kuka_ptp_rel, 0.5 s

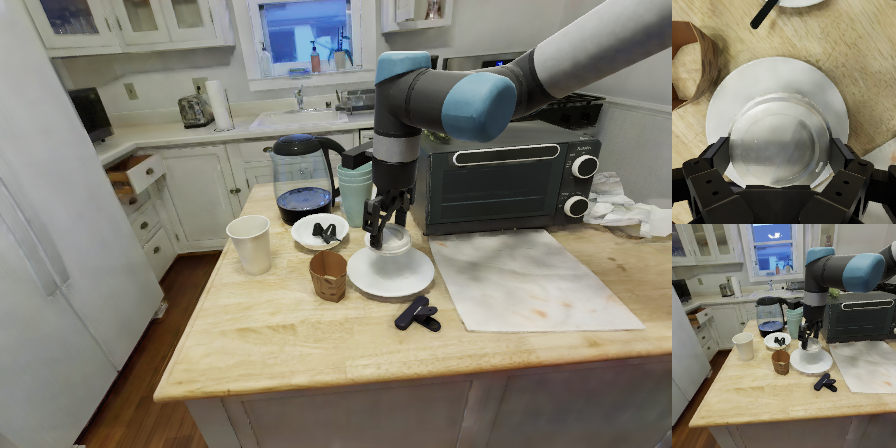R joints -185 -63 95 -125 -89 -16, 653 78 94, 7 2 -100, 18 -98 0, 80. Camera 319 460 405, 69 -53 -49, -64 -76 -7

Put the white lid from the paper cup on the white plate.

PTP_REL {A1 0.10, A2 1.11, A3 1.14, A4 -2.23, A5 -0.01, A6 0.11}
GRIP(79.6)
